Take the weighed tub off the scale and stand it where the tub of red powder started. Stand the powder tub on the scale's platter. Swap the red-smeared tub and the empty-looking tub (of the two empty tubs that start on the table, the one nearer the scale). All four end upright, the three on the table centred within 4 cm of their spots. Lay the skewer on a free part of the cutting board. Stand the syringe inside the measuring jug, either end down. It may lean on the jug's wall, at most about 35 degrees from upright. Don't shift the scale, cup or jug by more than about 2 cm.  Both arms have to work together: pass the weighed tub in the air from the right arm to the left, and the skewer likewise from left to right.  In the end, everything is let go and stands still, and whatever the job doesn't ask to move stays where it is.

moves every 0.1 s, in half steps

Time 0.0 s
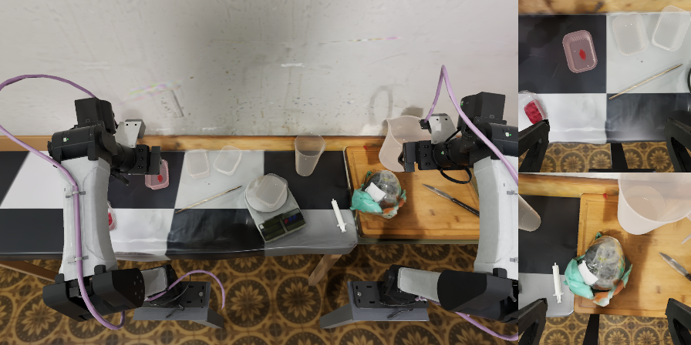C558 R599651351499588548600500502090 L422653351500590544600500499090

R486504507504500500500 L484506506503496503500
R474508514508498497500 L466512511506492505500
R436522515511490496495 L435530512506482507495
R410526514514486498495 L414542509507476510495
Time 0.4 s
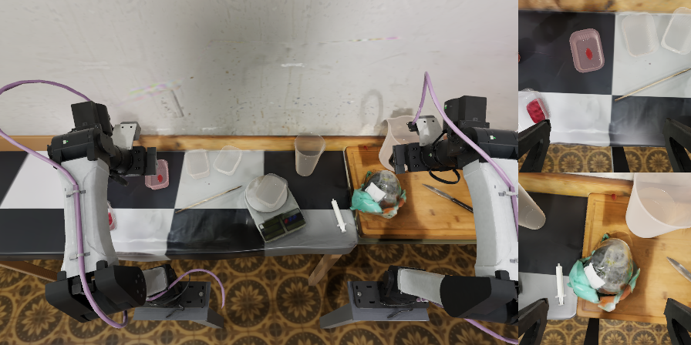C558 R594654352499588548600498506088 L418656352498590544600501503088

R377536510516476499491 L393556504503468512491
R363542512516472499491 L378566502502464514491
R351548513515468500491 L365570502504460515491
R348548516517468501491 L359576506504458515491
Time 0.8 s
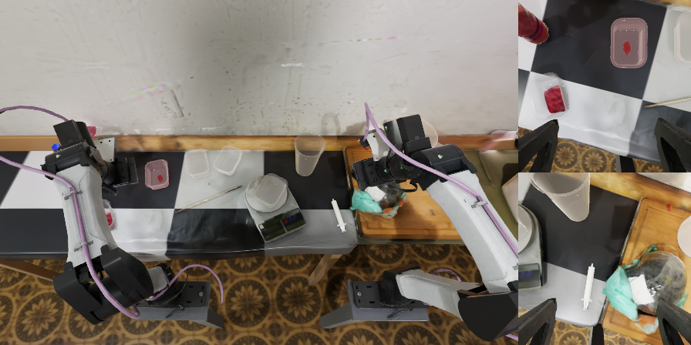C558 R567665351487586549595496532074 L398669350484590540596505527073

R348548516517468501491 L362586509504460515491
R342552518514466502491 L367592512504464515491
R342556518513466501491 L391604507503470512491
R340558517513464501491 L408610504502474510491
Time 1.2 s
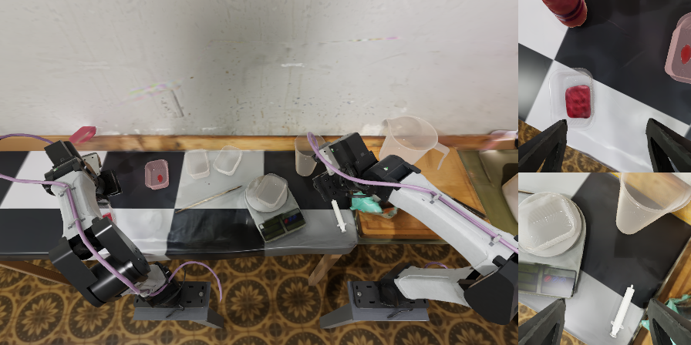C558 R540676350476585547584494554060 L381687349475591533589509544060

R340558513513464501491 L440606501499482506491
R341558511513462501491 L461598500498486504491
R345560508512462499491 L479570502501492503491
R347556507512462499491 L487550499501494503491
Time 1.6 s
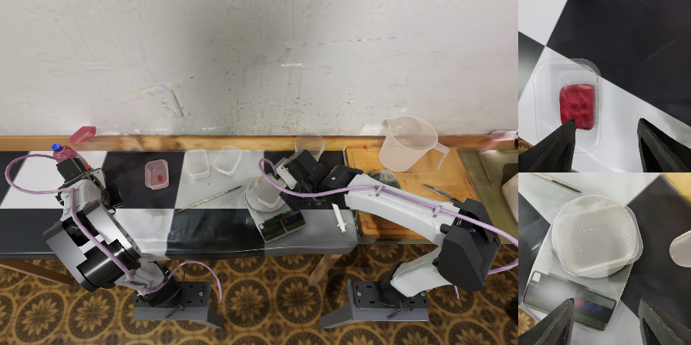C558 R516690348470586540569491572047 L377704347474592529587510548046

R361540511513466501491 L488524501501494503491
R374524515512472503491 L488510501501494503491
R407508515511480505491 L489506499502496501491
R428502513508486506494 L493506497500496500495
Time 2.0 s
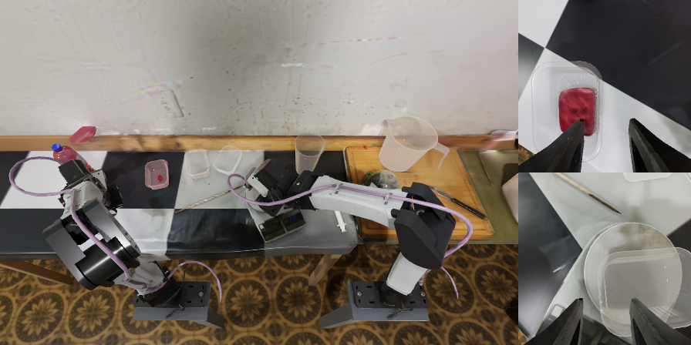C558 R499698348465586538558489580034 L376705348472591530587511548033

R459496508506490505500 L495506496
R473492507505494504500 L498508495
R481488507 L498508495
R482490505 L498506495
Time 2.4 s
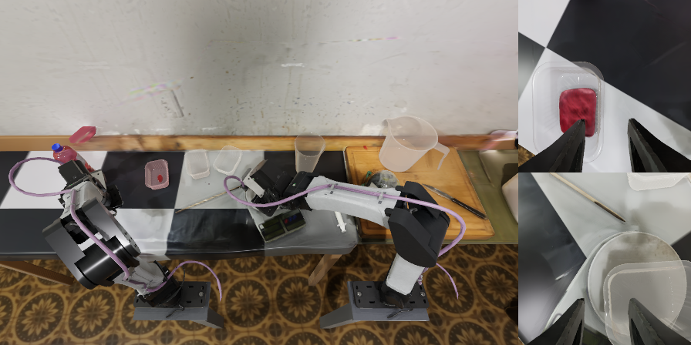C558 R497698349464585538557488581033 L375706348472592529587510549033

R483490503 L500504496
R485490504
R488492503
R491496500
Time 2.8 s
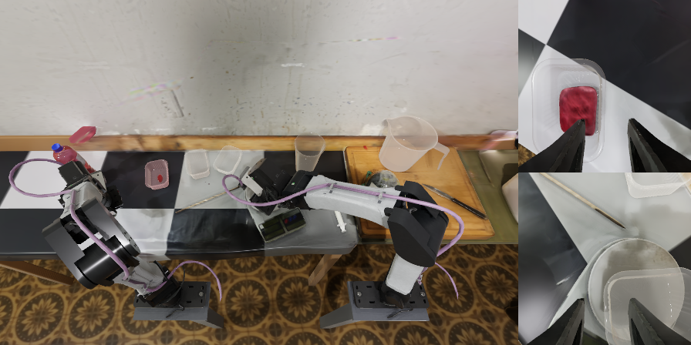C558 R495697349462584539556487582033 L375706347472592529586510550033

R496502500
hold
hold
hold
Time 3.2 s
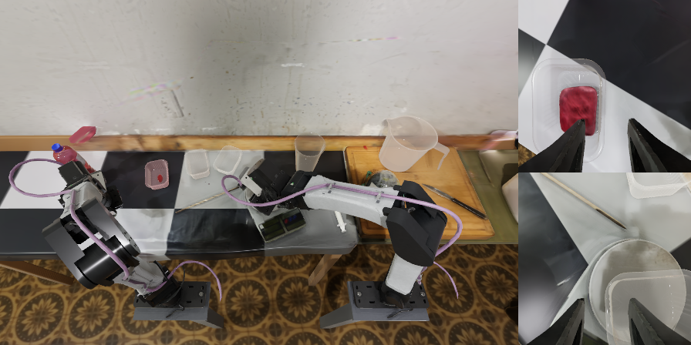C558 R495697349462584539556487582033 L375706347472592529586510550033

hold
R501506503501494503500 L489506504504506502500
R501512507505488504500 L479516508505510504500
R507530508503488503500 L476530504505510504500
R517548506500492500500 L480540504503510503500
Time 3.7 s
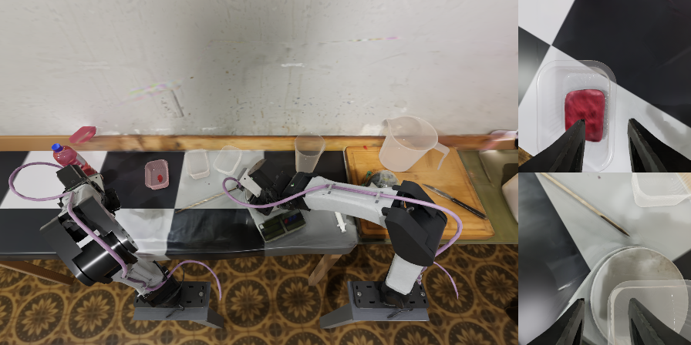C558 R494698350459583538552487585033 L373709346471591529586512550033

R523558506 L491544505504510502500
R522562506 L495544506504508502500
R522560501495500496500 L498538505503508499500
R520554500495500496500 L498532504501506498500
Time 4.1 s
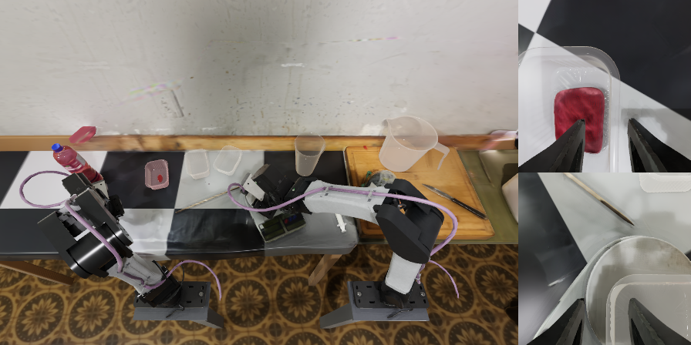C558 R496705350459583537551487585033 L372717345472592528587512548033

R517536501495500496495 L498516505503506499495
R517524501496502498495 L499506506504506500495
R516518499496502498491 L501500507504506500491
R516518499497502497491 L501500507503506499491
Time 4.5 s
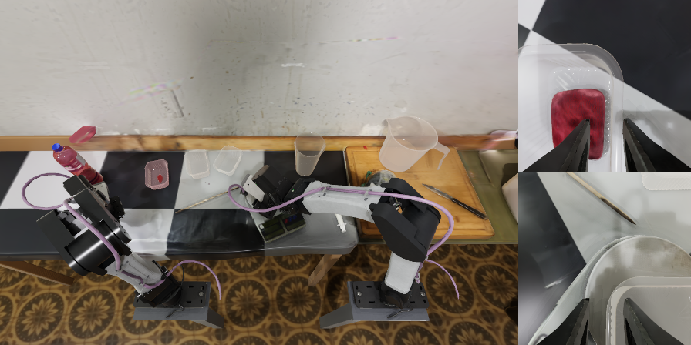C558 R495707350459583537550487585025 L372719345472592528587512548025

R519518498495502496491 L501498507503506499491
R520520496495502496491 L502500505503506499491
R517518497495502496492 L502500505503504499492
R512512497497500497493 L500500504501502498493
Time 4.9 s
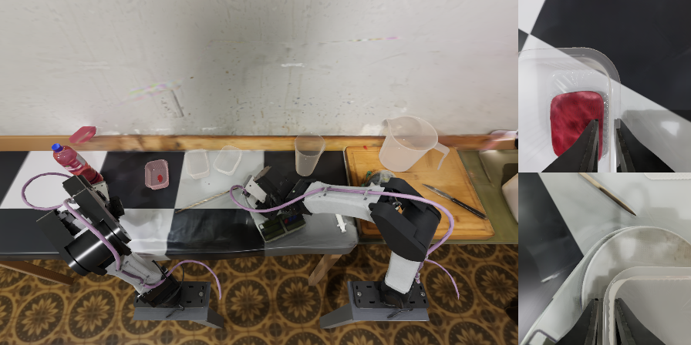C558 R497709350460584536551487585010 L372719345473592529588511547010

R504502500498500499495 L501500503500502500495
R503502499498500499495 L500500500500500500495
R502502496
R501502494
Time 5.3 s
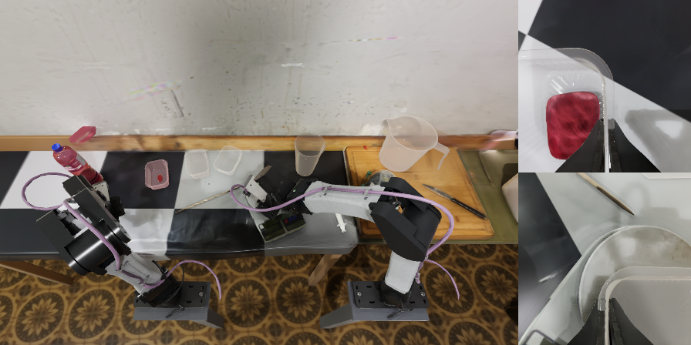C558 R498709351460584537551487585003 L372719346473592530588511546002

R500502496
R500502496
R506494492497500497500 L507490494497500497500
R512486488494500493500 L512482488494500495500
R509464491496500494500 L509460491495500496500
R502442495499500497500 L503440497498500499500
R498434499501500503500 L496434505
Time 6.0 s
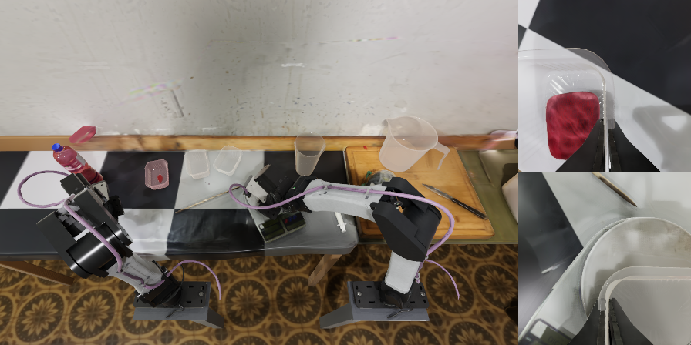C558 R499709349463587534550488586002 L374717344476593527588510546002

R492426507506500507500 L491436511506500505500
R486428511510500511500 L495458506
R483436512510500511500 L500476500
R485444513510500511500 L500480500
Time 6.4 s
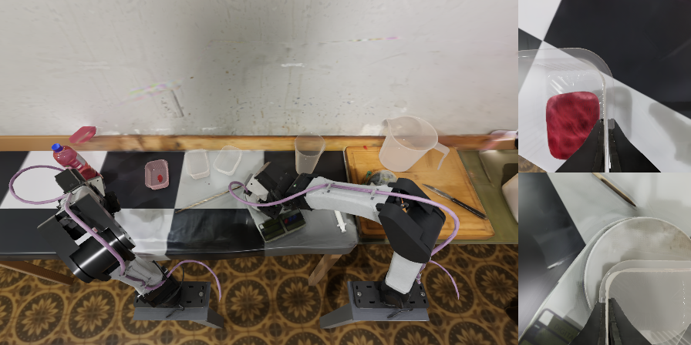C558 R499706349464588532550489586001 L373711345474592529588510546002

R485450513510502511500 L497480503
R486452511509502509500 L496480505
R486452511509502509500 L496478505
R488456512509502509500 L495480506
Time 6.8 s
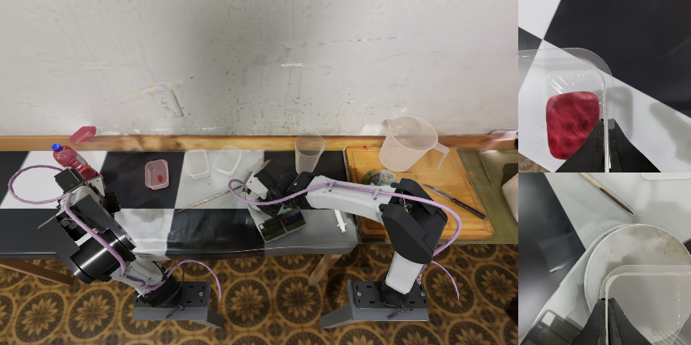C558 R499703349463587533550489586001 L373711345475592528588510546002

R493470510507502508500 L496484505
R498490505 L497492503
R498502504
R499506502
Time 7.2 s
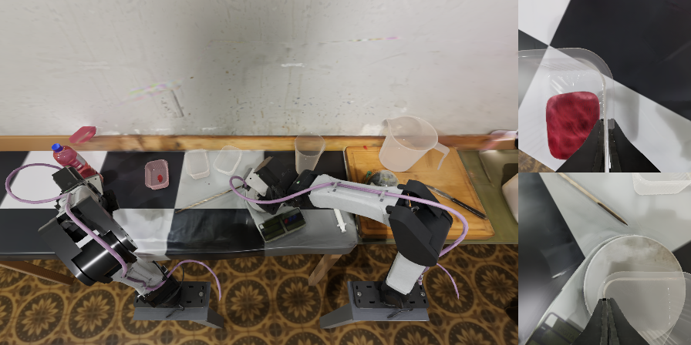C558 R498699350460584536550488586000 L372709346473592530588510546002

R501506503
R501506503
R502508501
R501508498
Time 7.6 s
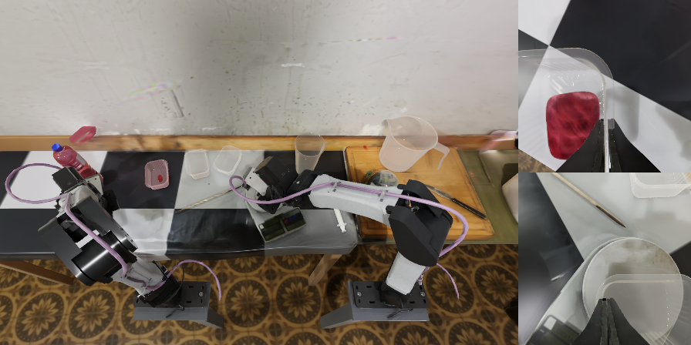C558 R497698350459584536551488585000 L372709346473592530588510546002

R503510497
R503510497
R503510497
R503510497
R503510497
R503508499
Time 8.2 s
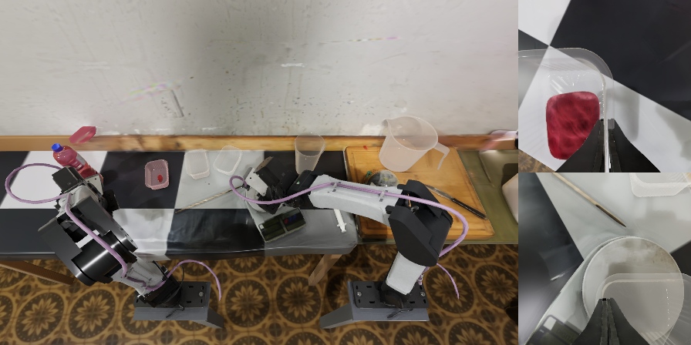C558 R497699350459584536551488585000 L372709346473592530588510546002

R501506498
R500504500
R500504500
R500504500
R500504500499500497532
R500504500499500497532
R500502500498500499519
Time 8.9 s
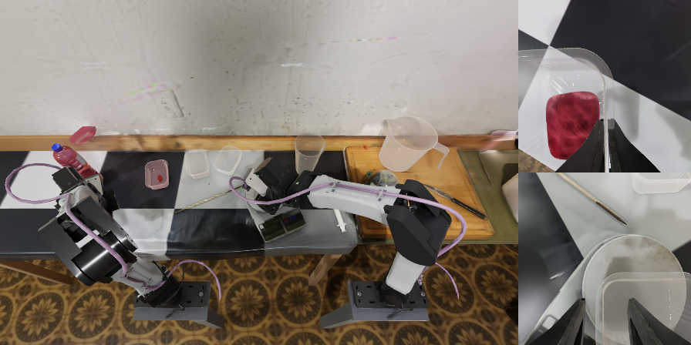C558 R498700350460584536551488585031 L372709346473592530588510546002

hold
R500496500
R498496499
R496504498503498503500
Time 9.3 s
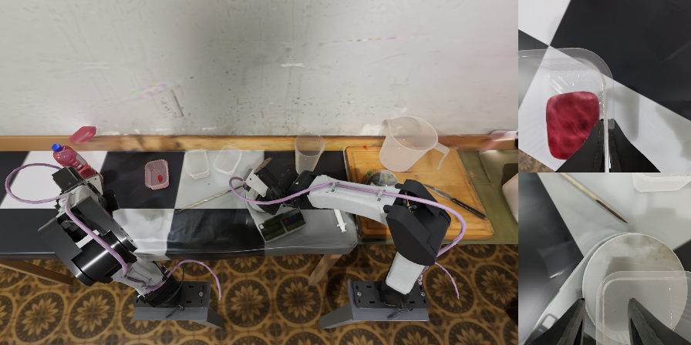C558 R498700350460585536551488585032 L372709346473592530588510546002

R494512499504498506500
R498530499504498506500
R503546497501500503500
R505550498
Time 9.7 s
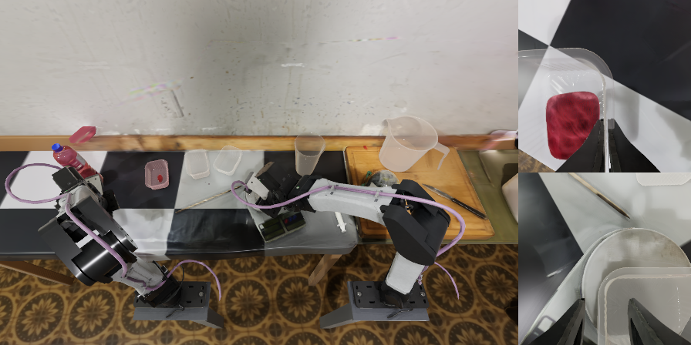C558 R499705350460584536551488585032 L372709346473592530588510546002

R504546500500500500500
R502530501500500500495
R499514502501498503495
R497504503503498503491
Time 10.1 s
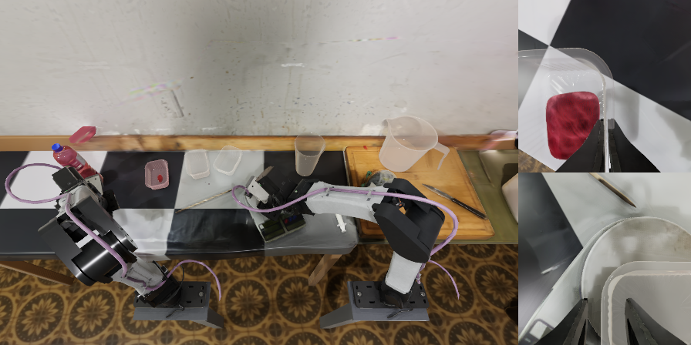C558 R499709349461585535551488585026 L372709346473592530588510546002

R497502501501498503491
R500504500502498501491
R500504500502498501491
R503506499500498500492
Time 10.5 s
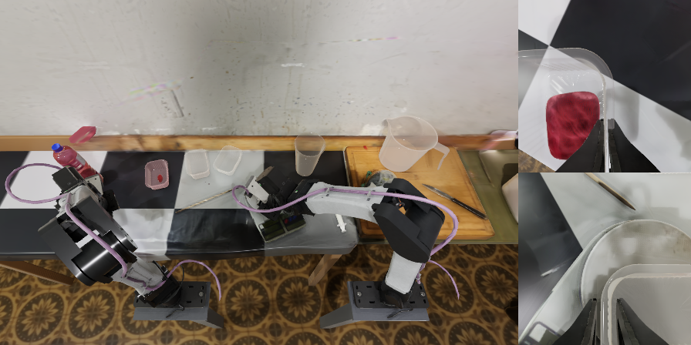C558 R499709349460584536551488585012 L372709346474592530588510546002

R503504499500498500494
R500500500500500500495
R502502501500500500495
hold
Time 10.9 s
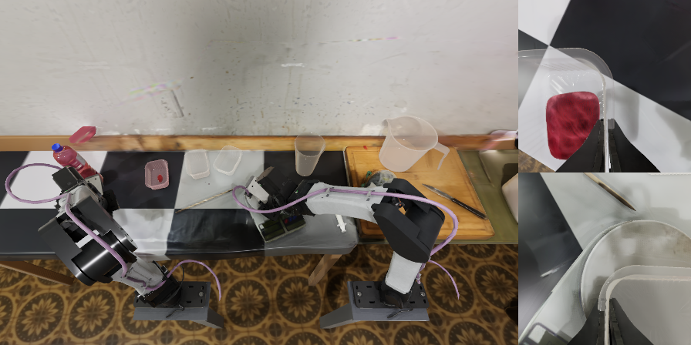C558 R499709350460584536551488585003 L372709346474592530588510546002

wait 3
R509494495497500497506
R515486491494500493500
R511464494496500494500
R506442496499500497500
R500432500
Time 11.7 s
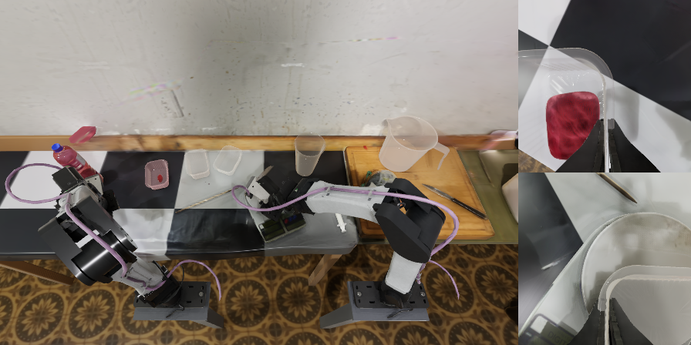C558 R500709348463587534550488586002 L372709346473592530588510546002

R493426506504500506500
R487430509507500510500
R487440509508500510500
R487448509507500510500
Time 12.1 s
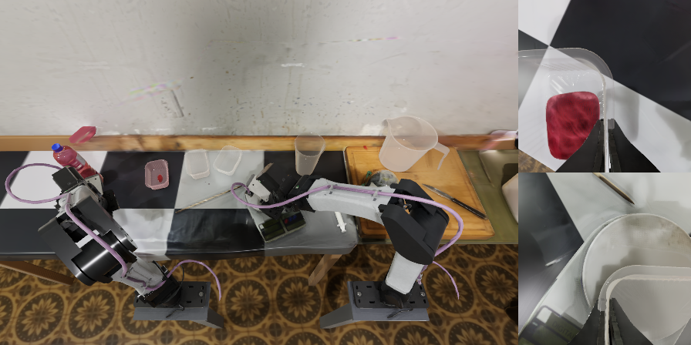C558 R501706348464587533550488586002 L372709346473592530588510546002

R487450509507500510500
R487450509507500510500
R486448511508500510500
R486452511507500510500
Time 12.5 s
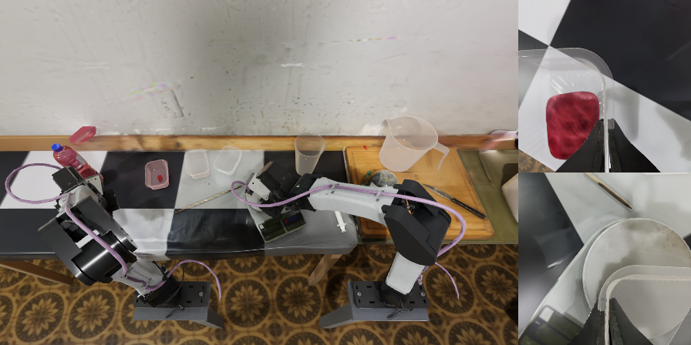C558 R500703349462586534550488586002 L372709346473592530588510546002

R490466508506500507500
R495488502
R501504498
R503508497
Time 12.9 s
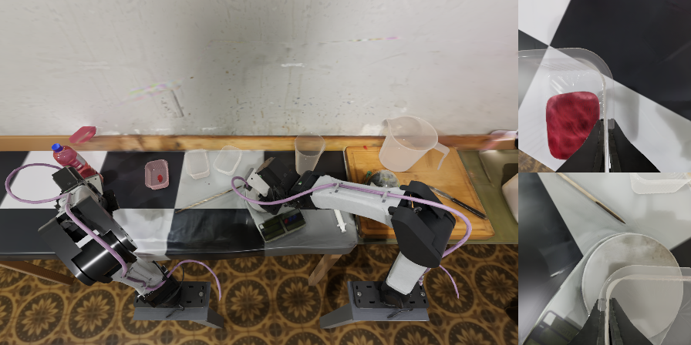C558 R499699350459584536551488585002 L372709346473592530588510546002

R503508497
R501508498
R501508498
R503508499
R503508499
R501508498
R501508498
R501506498
R501508498
R501508498
R501506498
R501506498
R501506498
R501504498
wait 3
R511498485500486500500 L513486500498506499500
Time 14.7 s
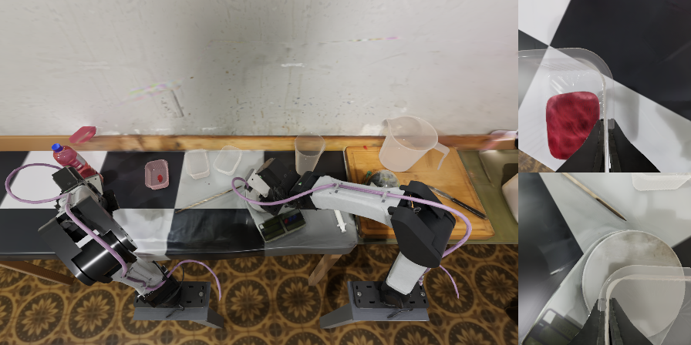C558 R499699349460584536551488585002 L372709346473592530588510546002

R522496471498474499500 L525470498496512498500
R554490450497460497500 L567468502496530498500
R576468440497452501500 L604468504498544499500
R603452428498444504500 L651480505501562498500
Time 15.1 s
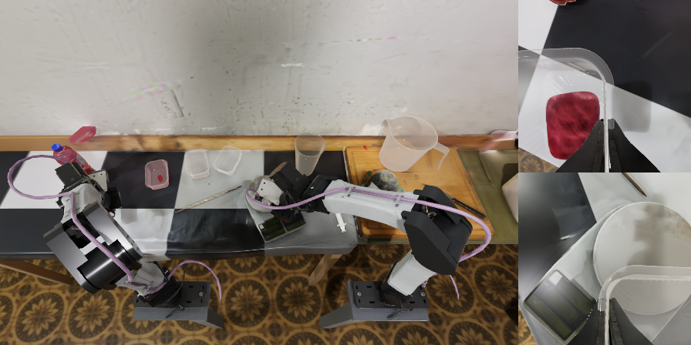C558 R509701342458587526535489593002 L380703348476591534593512534002

R620450416498440504500 L680500496495572496500
R624456416498442504500 L691512491494578495500
R622460417498444505500 L689512492494582495500
R600466431498454505500 L683510494495584498500
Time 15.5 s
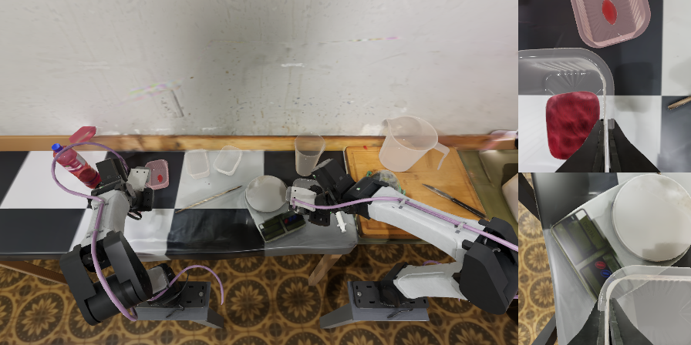C558 R527695335452586518516488598002 L405702350490591541599512498002

R580472440498462505500 L681510493496586498500
R550480453498472505500 L682510491496588498500
R535486463496480505500 L679510488496588498500
R518490471496486505500 L678510487496590498500
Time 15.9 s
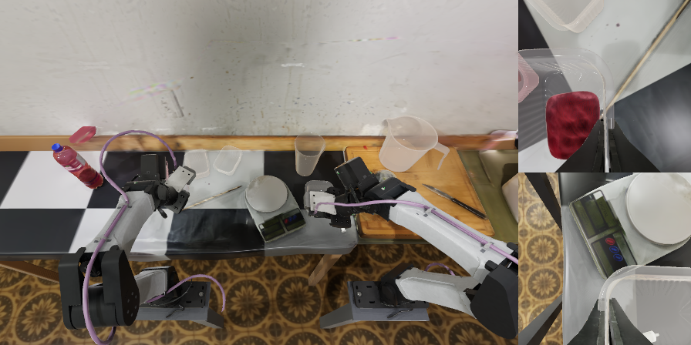C558 R537691330449585514504487599002 L435702352510591541587513452002

R509492476494490504500 L675508488496590500500
R503492479496492505500 L672504493496588500500
R501492483496496505500 L672494499498588499500
R500492485496498505500 L670494499499584497500
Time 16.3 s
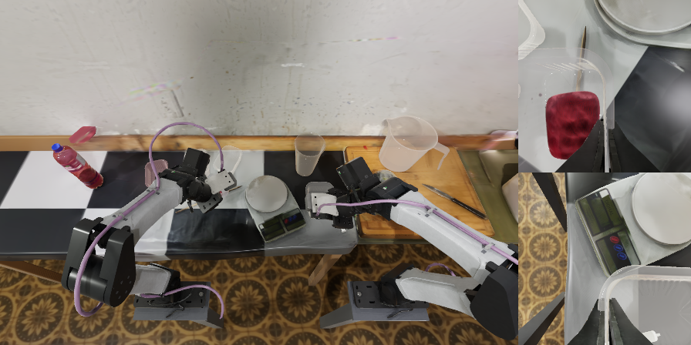C558 R538691329448585512501487599002 L467704352528592527549511413002

R500492485496498505500 L668496498498582499500
R501494487 L654498496498570499500
R502498492 L639496495498562499500
R500500496 L606496494499546497500
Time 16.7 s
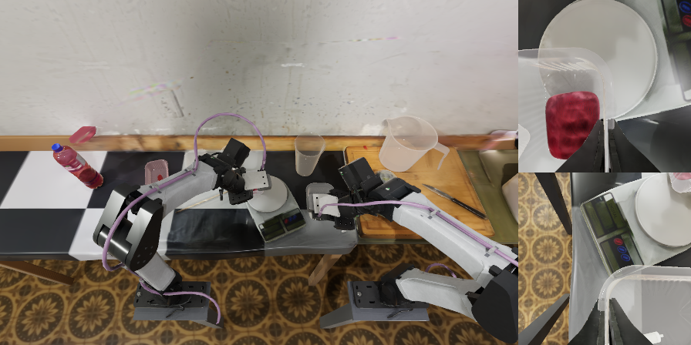C558 R539690328447584510501488599002 L490703355536592518518512402002

L582498494499536497500
L553512489498526499500
L541522488496520500500
L522534481493512501500
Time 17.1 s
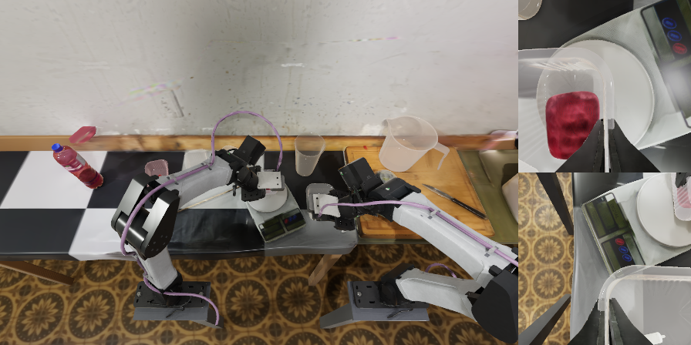C558 R539690327447584509500489599002 L501705356539591513503513401002

L512536479493508501500
L507524481496506500500
L505518480496506500500
L502518477493506501500
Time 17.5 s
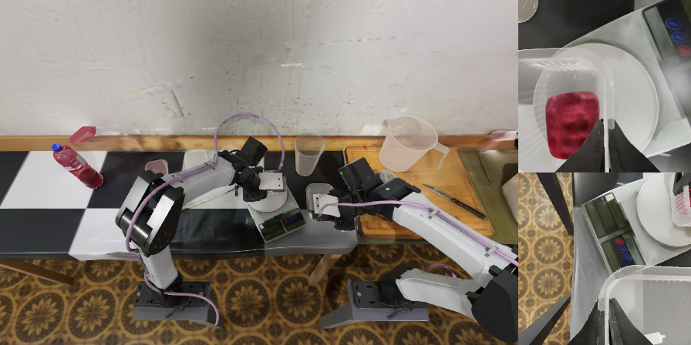C558 R539690327447584509500489599002 L503706356539591513502513401002

L501518474493504501500
L501518474493504501500
L501518474493504501500
L499514478493504501500
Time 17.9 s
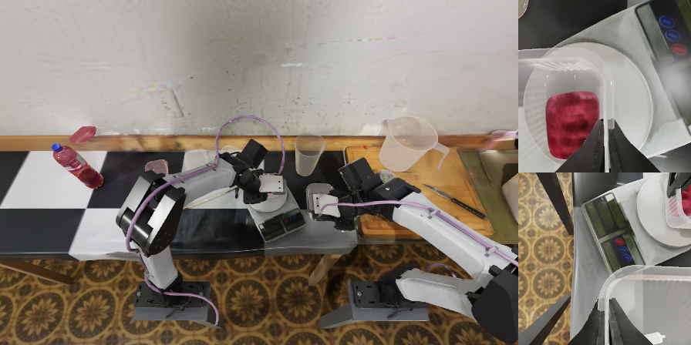C558 R539690327447584509500489599002 L503708354539591511500512401002

L499506488
L498504495
L498504495
L497504497
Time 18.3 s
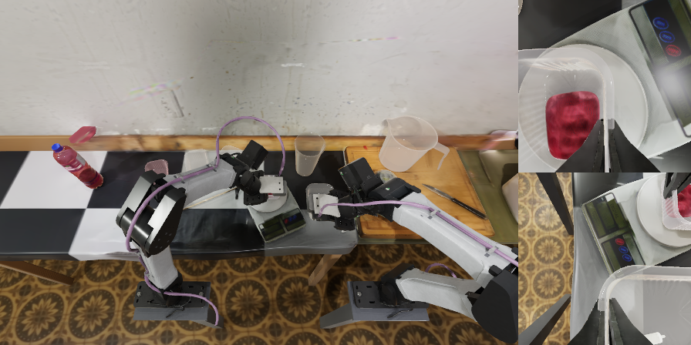C558 R539690327447584509500489599002 L503708354540591510499511401002

L497502497
hold
hold
hold
hold
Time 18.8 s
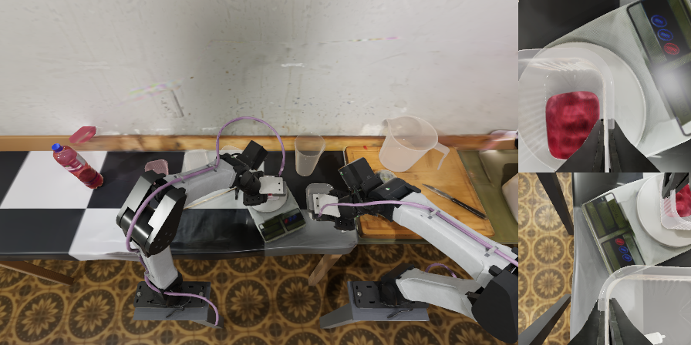C558 R539690327447584509500489599002 L503708353539592509499510400002

hold
hold
L499500502500500500531
L501500503500500500531
L501500503500500500519
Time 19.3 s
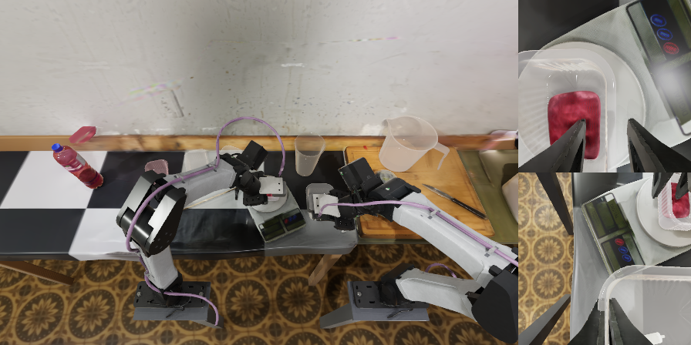C558 R538690327446584510500489599002 L503708353539592509499510400032

hold
hold
hold
L496484494499498502500
L492470488496498505500
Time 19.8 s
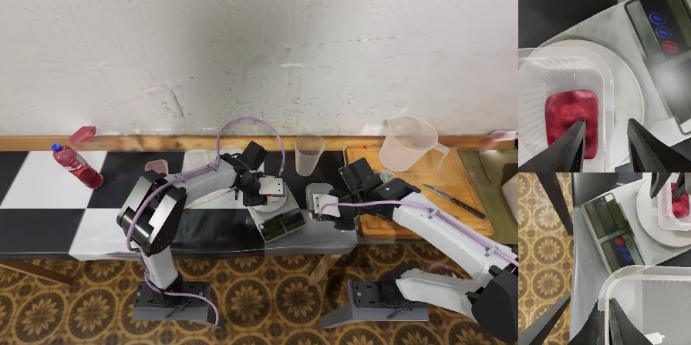C558 R538690327446584510500489599002 L502709352538592507499508400032

L490452482493498506500
L492434483494500504500
L501410478493498497500
L509392471486496492500
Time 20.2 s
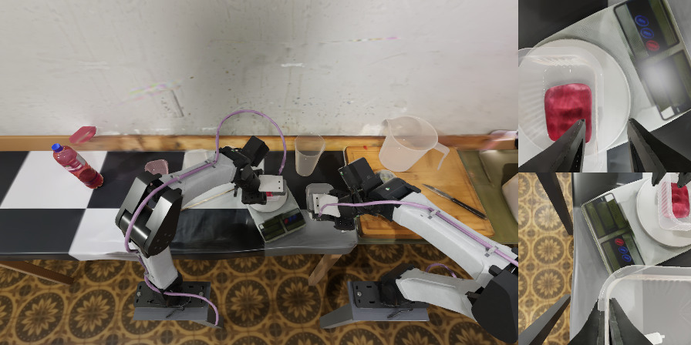C558 R538690327446584510500489599002 L502702350536593503498503400032

L545376483480496482500
L576372497474496475500
L587396507472496474500
L582434504467496481500
